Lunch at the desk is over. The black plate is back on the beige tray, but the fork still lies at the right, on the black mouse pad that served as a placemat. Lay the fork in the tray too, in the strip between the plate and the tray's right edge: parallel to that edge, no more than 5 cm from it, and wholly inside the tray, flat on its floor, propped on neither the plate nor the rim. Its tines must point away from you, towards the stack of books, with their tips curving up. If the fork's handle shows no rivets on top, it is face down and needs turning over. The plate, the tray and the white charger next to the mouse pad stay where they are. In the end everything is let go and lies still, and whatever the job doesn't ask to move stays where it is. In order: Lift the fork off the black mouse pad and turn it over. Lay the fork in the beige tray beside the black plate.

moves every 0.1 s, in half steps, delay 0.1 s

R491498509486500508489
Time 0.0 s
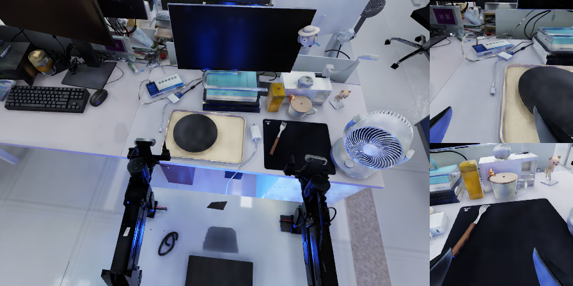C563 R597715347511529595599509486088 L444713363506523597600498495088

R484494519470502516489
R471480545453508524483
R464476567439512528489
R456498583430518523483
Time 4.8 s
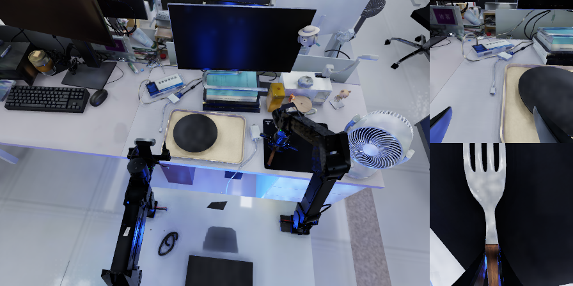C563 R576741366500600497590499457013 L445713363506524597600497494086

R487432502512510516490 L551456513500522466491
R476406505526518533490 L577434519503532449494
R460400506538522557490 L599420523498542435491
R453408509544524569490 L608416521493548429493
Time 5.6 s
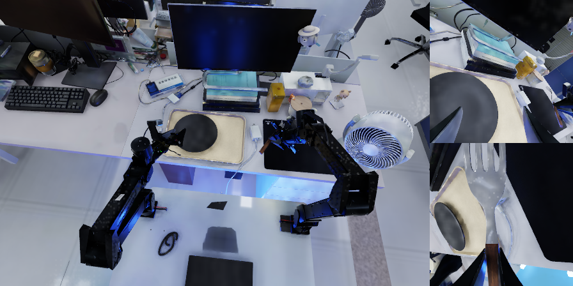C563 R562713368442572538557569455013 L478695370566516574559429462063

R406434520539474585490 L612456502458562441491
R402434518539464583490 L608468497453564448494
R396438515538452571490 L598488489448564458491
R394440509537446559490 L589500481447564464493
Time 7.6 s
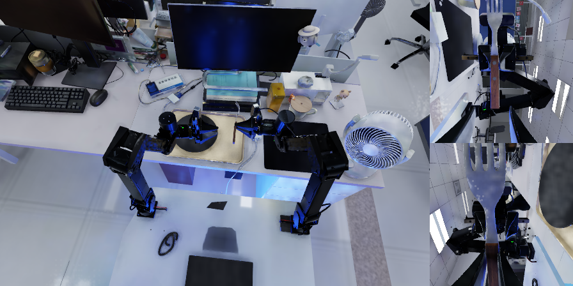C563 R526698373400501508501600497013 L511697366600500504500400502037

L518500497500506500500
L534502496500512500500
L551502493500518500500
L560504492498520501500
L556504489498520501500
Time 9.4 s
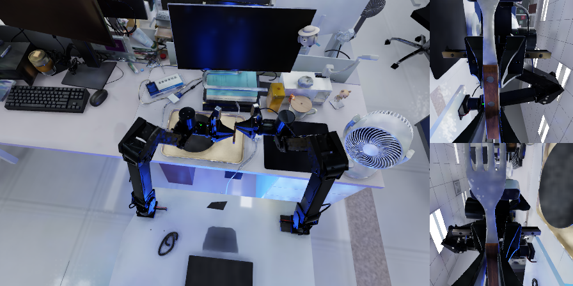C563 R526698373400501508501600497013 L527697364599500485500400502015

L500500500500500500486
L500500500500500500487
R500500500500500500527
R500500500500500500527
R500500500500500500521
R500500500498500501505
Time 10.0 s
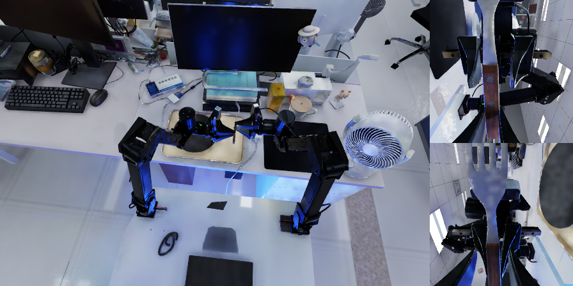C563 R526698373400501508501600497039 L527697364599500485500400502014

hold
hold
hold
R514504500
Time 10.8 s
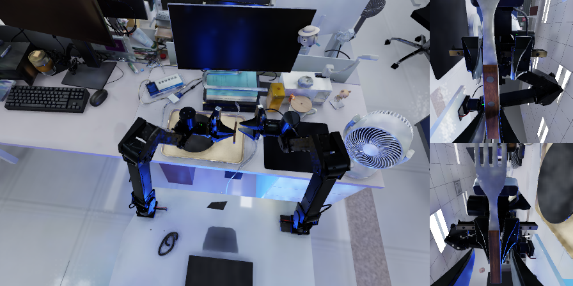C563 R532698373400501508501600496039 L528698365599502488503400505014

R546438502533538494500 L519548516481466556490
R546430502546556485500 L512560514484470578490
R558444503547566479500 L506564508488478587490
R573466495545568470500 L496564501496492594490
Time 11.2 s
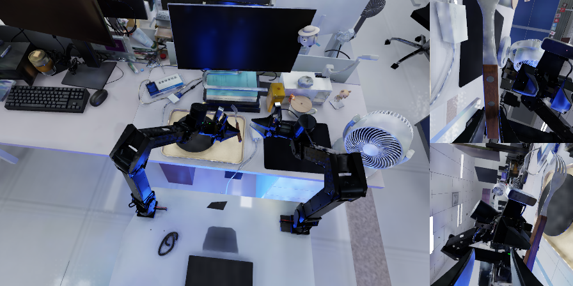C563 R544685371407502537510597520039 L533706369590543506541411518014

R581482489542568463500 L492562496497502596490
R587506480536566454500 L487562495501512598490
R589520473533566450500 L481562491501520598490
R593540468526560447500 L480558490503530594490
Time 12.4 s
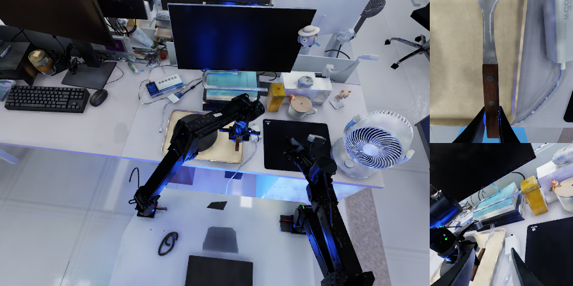C563 R577693357469517594582554518039 L533727370500600499599500490014

L493502497
L493502497
L492502496
L492502496
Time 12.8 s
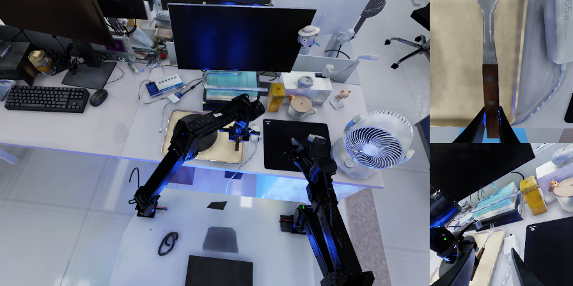C563 R577693358469517593583553517039 L533728370500600500599500489014

L495500496
hold
hold
hold
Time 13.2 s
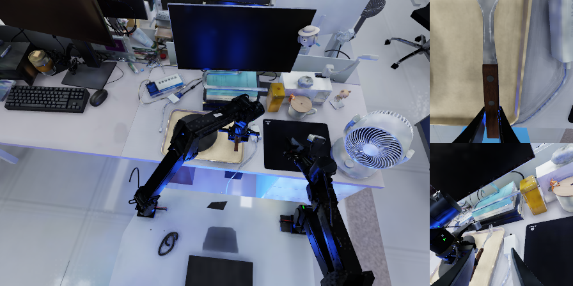C563 R577693358469518593583553517039 L532728370499600499599501489014

hold
L500514497
L500530493
L501544492
L505542494
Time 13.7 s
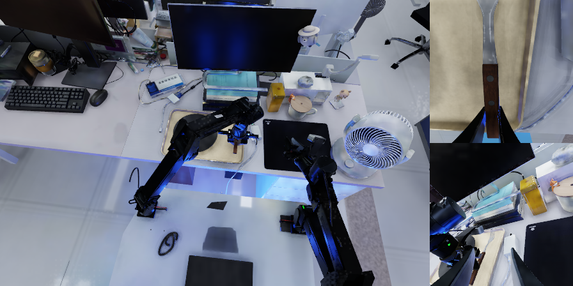C563 R577693358469518593583553517039 L531734368496600498599503489014

L507534500504500495490
L506526501
L505514504
L506510501
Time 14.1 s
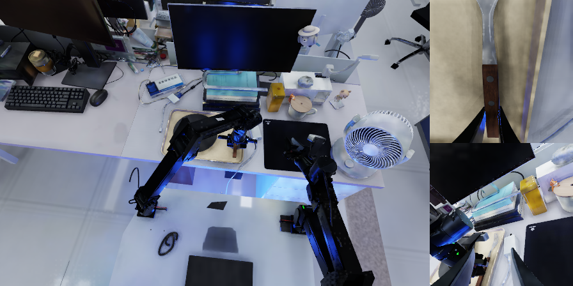C563 R577693358469518593583553517039 L531740368498600500599502488014

L504506499
L504504499
L504504499
L503504498
L503504498
L504504499
L504504499
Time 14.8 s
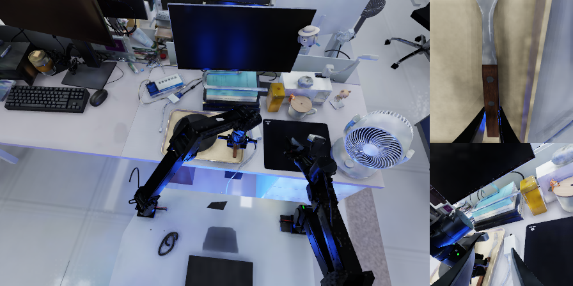C563 R577693358469518593583553517039 L531740368498600500599502488014

L504504499
L503504500
L503504500
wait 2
L500502500500500500514
L500502500500500500514
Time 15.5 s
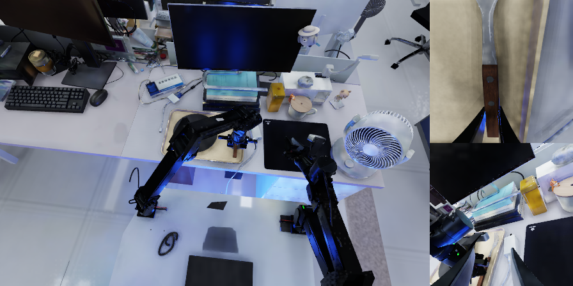C563 R577693358469518593583553517039 L532740368499600500599501488015

L500502500500500500511
L497496500
L497496500
L497496500
L497476500
L497454500
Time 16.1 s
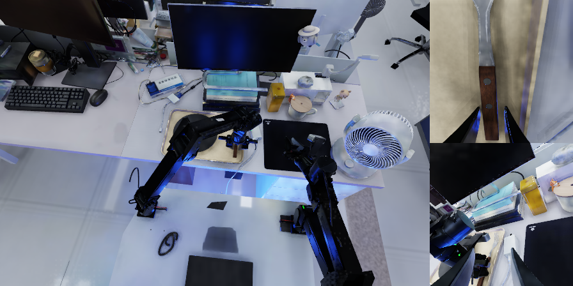C563 R577693358469518593583553517039 L532740368499600499599501488027

L497426500510500500500
L497408495520500498500
L497398492534500496500
L495402493539500497500
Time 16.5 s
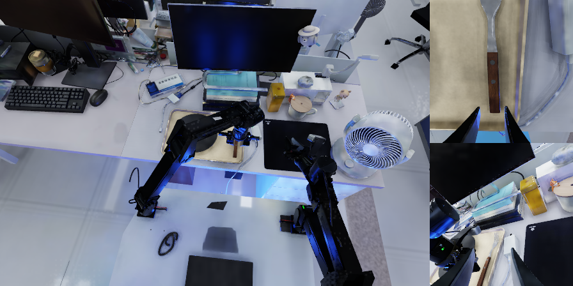C563 R577693358469518593583553517039 L532725367501600510599500487027

L496428498530498498500
L497446502520498498500
L495472503512498499500
L493484505507496500500
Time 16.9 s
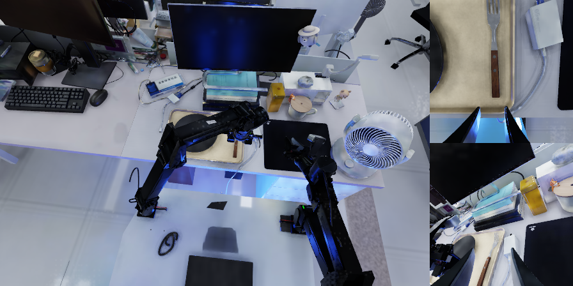C563 R577693358469518593583553517039 L532715366502597523599501487027

L497492502
L498494504
L496494505
L496494505
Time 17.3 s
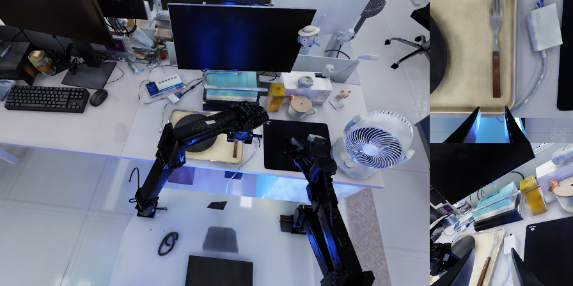C563 R577693358469518593583553517039 L532715366502597524599501488027

L498494504
L500496503
hold
hold
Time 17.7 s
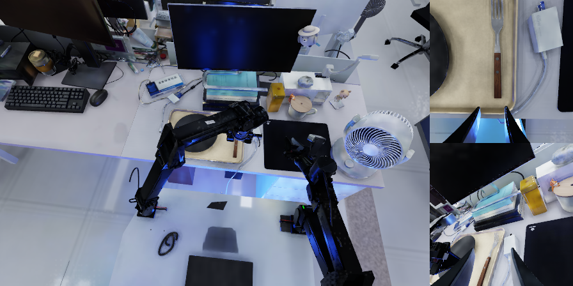C563 R577693358469518593583553517039 L532714366502597525599501488027

hold
hold
hold
hold
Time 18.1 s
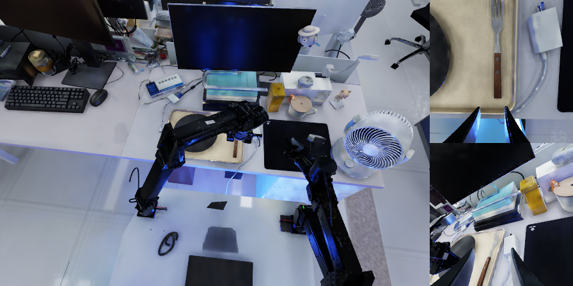C563 R577693358469518593583553517039 L532714366502597525599501488027

hold
hold
hold
hold
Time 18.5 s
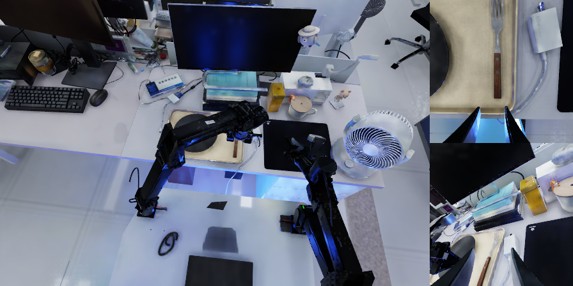C563 R577693358469518593583553517039 L532714366502597525599501488027

hold
hold
hold
hold
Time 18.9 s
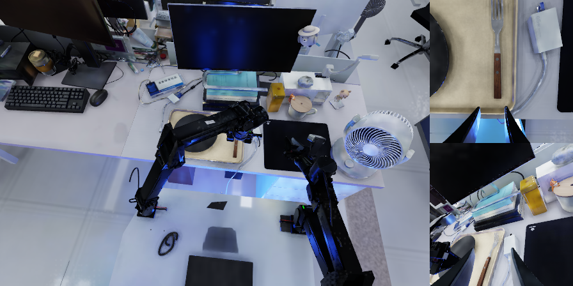C563 R577693358469518593583553517039 L532714366502597525599501488027

done
